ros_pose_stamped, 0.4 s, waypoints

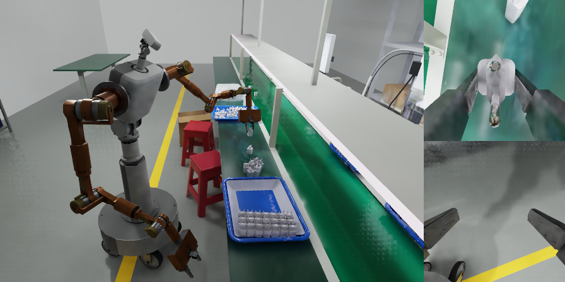R 605 -443 -189, 49 -2 -87, -1 -100 1, 84. L 668 491 99, 17 -33 -93, -87 -48 2, 33. Base. Head 48 45. Camera 923 -1165 857, -28 85 -45, 95 31 0
right_pose: {position: {x: 0.6050, y: -0.4434, z: -0.1894}, orientation: {x: 0.967, y: -0.006, z: 0.255, w: 0.007}}
right_gripper: {position: 0.0838}
left_pose: {position: {x: 0.6683, y: 0.4912, z: 0.0991}, orientation: {x: 0.847, y: -0.497, z: 0.159, w: 0.103}}
left_gripper: {position: 0.0329}
base: {forward: 0.0000, left: 0.0000, turn_left: 0.000}
head: {pan: 0.837, tilt: 0.787}

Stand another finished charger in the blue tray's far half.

right_pose: {position: {x: 0.6049, y: -0.4434, z: -0.1895}, orientation: {x: 0.967, y: -0.005, z: 0.256, w: 0.007}}
left_pose: {position: {x: 0.6323, y: 0.6256, z: 0.0983}, orientation: {x: 0.939, y: -0.286, z: 0.177, w: 0.063}}
left_gripper: {position: 0.0000}
